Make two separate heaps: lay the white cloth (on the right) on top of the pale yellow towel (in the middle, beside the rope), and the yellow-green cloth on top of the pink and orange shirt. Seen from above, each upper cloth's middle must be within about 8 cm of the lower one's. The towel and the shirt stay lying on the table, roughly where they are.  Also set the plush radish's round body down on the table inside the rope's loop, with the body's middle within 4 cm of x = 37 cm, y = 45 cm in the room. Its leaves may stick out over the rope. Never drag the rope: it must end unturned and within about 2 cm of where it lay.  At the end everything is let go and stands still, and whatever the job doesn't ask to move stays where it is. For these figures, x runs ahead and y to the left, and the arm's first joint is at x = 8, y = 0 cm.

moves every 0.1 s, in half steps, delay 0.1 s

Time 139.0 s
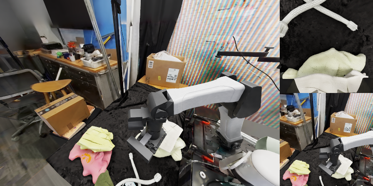C534 R522609315501600501423500564036

R450504500500496514500
R458504502500498514500
R472502502501498510500
R486500503
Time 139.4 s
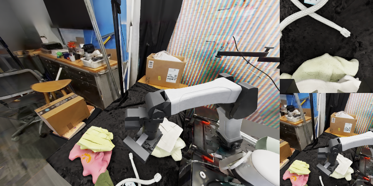C534 R517609315496600501421496562036

R496500504
hold
hold
R503500503
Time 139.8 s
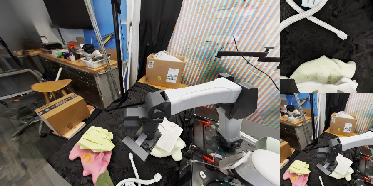C534 R516609315494600501421495561036

hold
hold
hold
hold
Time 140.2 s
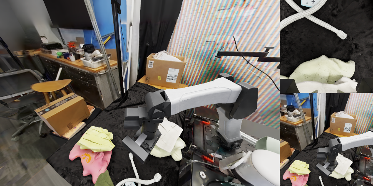C534 R516609315494600502421494561036

R509524497
R511546495499502496500
R517572492
R519580490
R513566490
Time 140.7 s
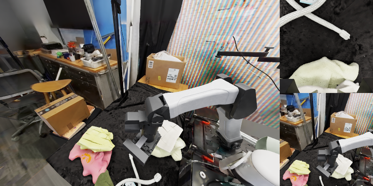C534 R517615316495600502421495561036

R504556490
R499550490
R502550490
R507546490
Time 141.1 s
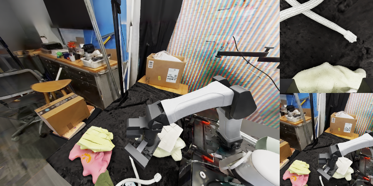C534 R517622316495600502421495561036

R509542492
R510536490
R511534492
R514534492
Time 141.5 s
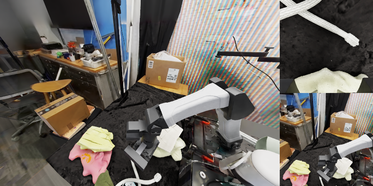C534 R516626315494600502421494561036

R516536493499502493500
R516536493499502493500
R517530492499502493500
R517522492
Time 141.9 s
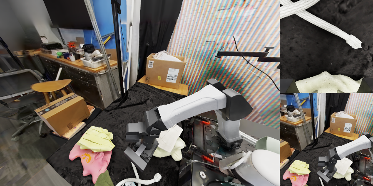C534 R516629315494600502421494561036

R517520492
R517520492
R517520492
R517520492
R516518493
R516516493
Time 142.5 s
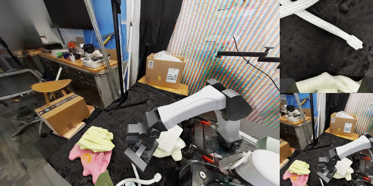C534 R516630315494600503421494561036

R517514495497502494500
R517514495496502496500
R517514495496502496500
R517514495494502494464
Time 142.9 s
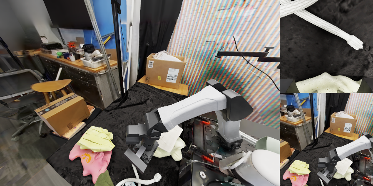C534 R516630315493600504421492561036

R516514496494502494464
R521514491492502491478
R523518489490502490487
R523516489490502490487
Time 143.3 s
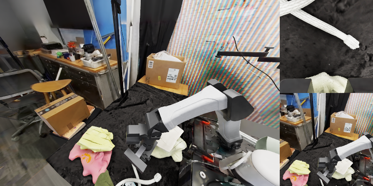C534 R515630316492599506421490561013

R523516489490502490487
R523516489490502490490
R523516489490502490490
R523516489490502490490
R523516489490502490490
R523516489490502490490
R523516489490502490490
R523516489490502490490
R523516489490502490490
R514502495490498490490
R507486499490496490490
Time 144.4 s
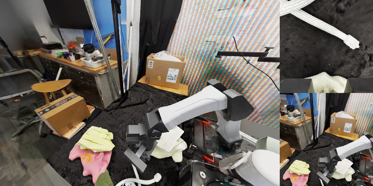C534 R515630316492599506421490561013

R491486505492490489490
R477488511493484490489
R466490516493480493491
R460490519493480496491
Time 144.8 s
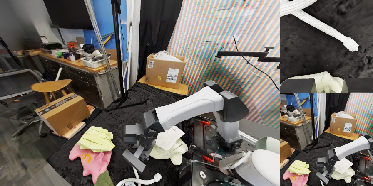C534 R513629317495600506418492556009

R469490516492484497492
R471490516493484498492
R474490516493484498493
R470488518494484500493
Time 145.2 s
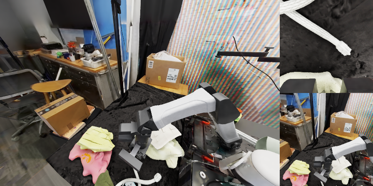C534 R509629318496600505414494551008

R471488516494486500493
R476490515494486500493
R477490514494488500493
R477490514494488500493
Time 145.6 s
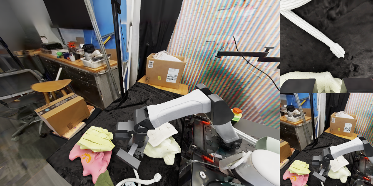C534 R506629320496600504411495546008

R476488515496488501493
R478488515496488501493
R484490512496492501493
R488490511494494500493
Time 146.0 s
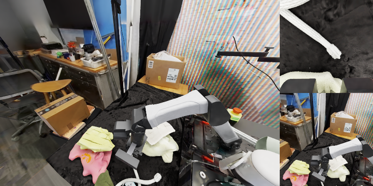C534 R503629320496600504410495542008

R491490511494496500493
R491490511494496500493
R491490511
R493490510
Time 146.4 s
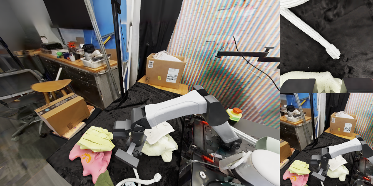C534 R503629321496600503409495541008

R499492504
R501494499
R503494497
R503494497
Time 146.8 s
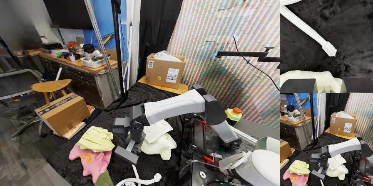C534 R502628322496600502409496540008

R501496496
hold
hold
hold
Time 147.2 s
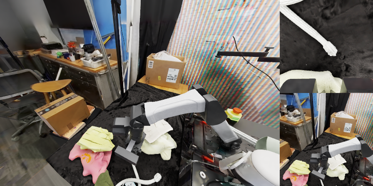C534 R502628322496600501409496540008

R488498511
R476498521
R478500518
R481506524
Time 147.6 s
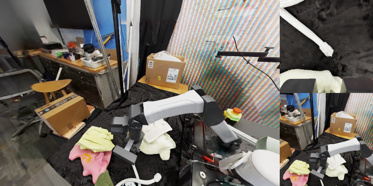C534 R500627322496600501409496540008

R488506525
R484506527
R488506522
R491506520
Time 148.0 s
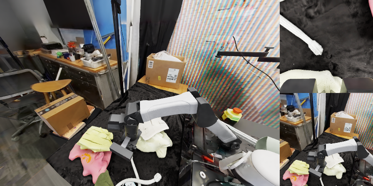C534 R496628325495600501409495541008

R493504518
R488506517
R490506518
R493506518
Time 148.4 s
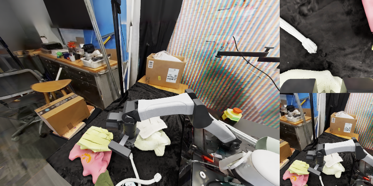C534 R494627327495600502409495541008

R497506514501500499528
R500506511501500499528
R500506508501500499525
R501506507
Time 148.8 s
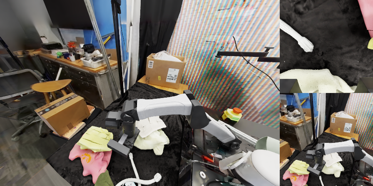C534 R493627328495600502409495541035

R500506508
R500506508
R501506507
R501504507
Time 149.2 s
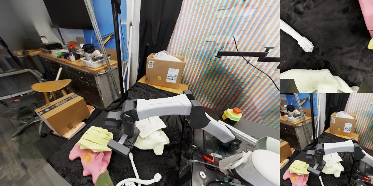C534 R493628328496600502409495541037

R501502504
hold
hold
hold
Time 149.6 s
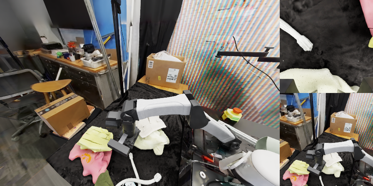C534 R493628329496600502409496541037

hold
R499478499
R500454497501502504500
R499416496503502511500
R500388494503504517500
R506360494501514524500
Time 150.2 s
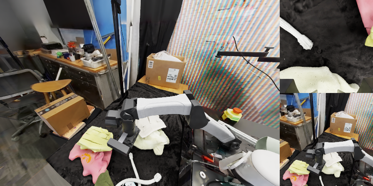C534 R493626329496600502409496541037

R507332496501522535500
R506348494501520533500
R517372497499530528500
R530412499497540517500
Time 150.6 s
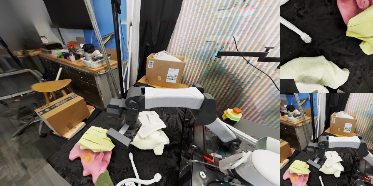C534 R493610329485599502412486546037

R541440502493550507500
R548448507493556504500
R554442510491560505500
R554434510491560508500
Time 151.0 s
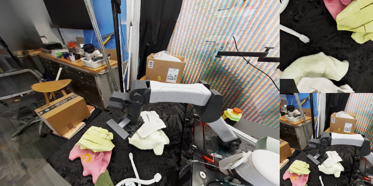C534 R496605329483599502423486562037

R555428508491560511500
R552430505491560511500
R552434502491560511500
R549438502490560510500
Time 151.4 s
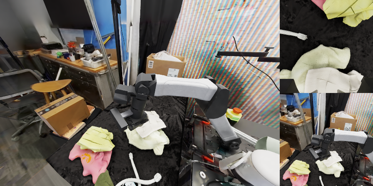C534 R502600331482598503442487581037

R552442502491560508500
R551442501490562510500
R554442501490562510500
R554440501490560510500
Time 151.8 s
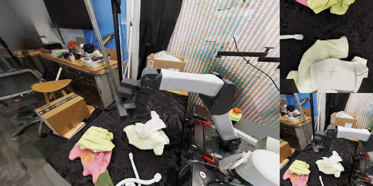C534 R508597332482598503466490593037

R552440500490560510500
R552442500490560513500
R551446498490558513500
R548446498490558513500
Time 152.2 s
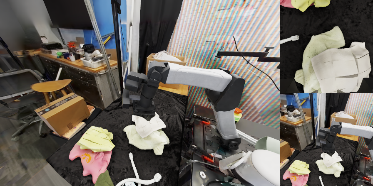C534 R514592334481598504492494599037

R534450498491550514500
R528454495493542513500
R523464492494528511500
R516470490497518508500
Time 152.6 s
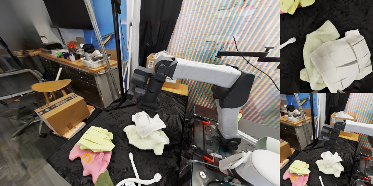C534 R518589335479598505513497599037

R513472490497512508500
R510470493500510508500
R510470493500508508500
R509470495500508508500
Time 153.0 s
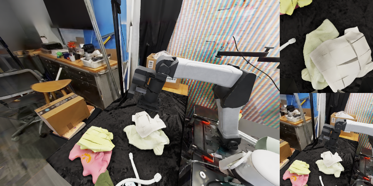C534 R519588334479598505517498599037

R509474495500506508500
R507482496500504506500
R504494499
hold
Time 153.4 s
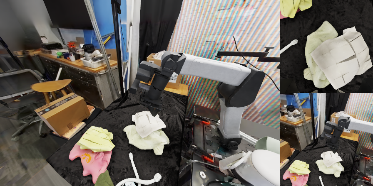C534 R520584334475597506520499598037

R497508500
R497508500
R497506500
R497506500
R497506500
R497506500
R497506500
R497506500
R497506500
R497506500
R497506500
R497506500
R497506500
R497506500
R499504501
hold
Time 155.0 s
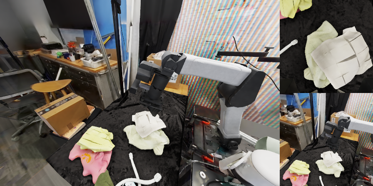C534 R520584333476597506520499598037

hold
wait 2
R493518513500502500500
R487534524500504500500
R478556538500508500500
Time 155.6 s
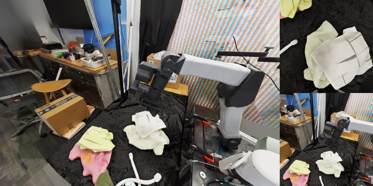C534 R520586334476597506520499598037

R471570550500510500500
R466568552501510501500
R465568550501510504500
R465566547501508504500
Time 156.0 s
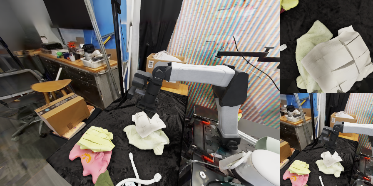C534 R517597340480598507526499597037

R469560543501506504500
R472564538503506506500
R478570529503504506500
R483568519
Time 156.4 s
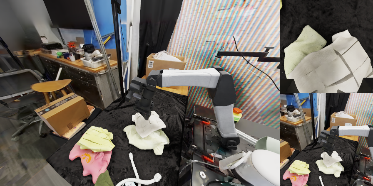C534 R514608346480598507530499595037

R481564515503500506500
R483540514501500507500
R483532514501500507500
R486528514501500507500
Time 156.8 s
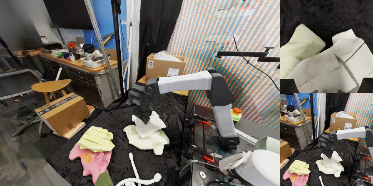C534 R514618346481598507531499595037

R490532513
R494530511
R494526508
R494520508
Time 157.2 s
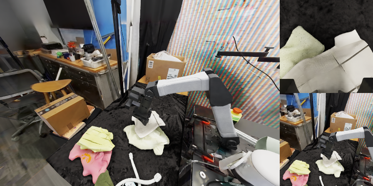C534 R513622347479598508531499595037

R496520507
R497522508
R498524507
R501522507
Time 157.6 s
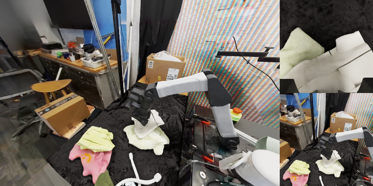C534 R512624348478597508531499595037

R503518506
R504516504
R506514506
R507514504
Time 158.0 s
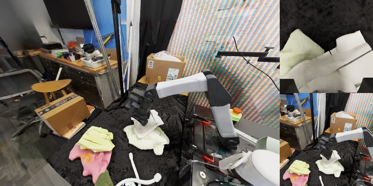C534 R511625348477597509531499595037

R507514504
R507514504
R507512502
R508510500
